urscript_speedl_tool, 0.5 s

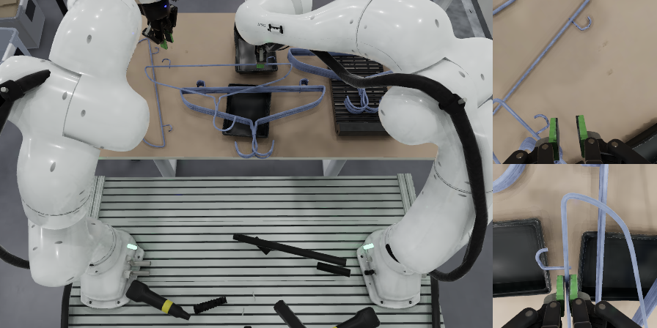R 39 831 719, 0 100 0, 0 0 -100, 4. L -246 805 778, 1 100 -1, 52 0 85, 20. Camera 945, 0 91 42, 100 0 0

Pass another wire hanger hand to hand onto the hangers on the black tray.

speedl(in_tool([0.095, 0.049, 0.007, 0.00, 0.00, 0.00]), a=5) # right
rq_move(255) # right
speedl(in_tool([0.086, -0.003, 0.058, 0.01, 0.01, 0.70]), a=5) # left
rq_move(194) # left
